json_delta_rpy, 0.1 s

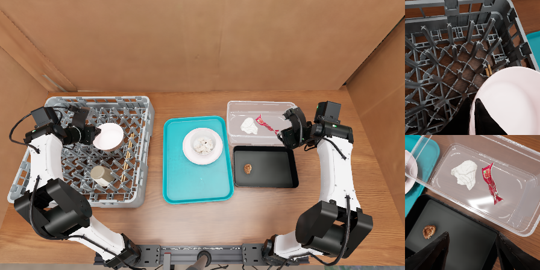R 402 -323 203, 47 23 -85, 42 -91 -2, 48. L 443 408 174, 56 -27 -78, -28 -95 13, 7. Camera 54 -15 905, 45 0 -90, -1 -100 -1

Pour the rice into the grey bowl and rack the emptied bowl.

{"left": {"position": {"x": -1.6, "y": 0.9, "z": -11.8}, "rotation": {"roll": -0.6, "pitch": 0.4, "yaw": 0.1}, "grip": 0.00}}
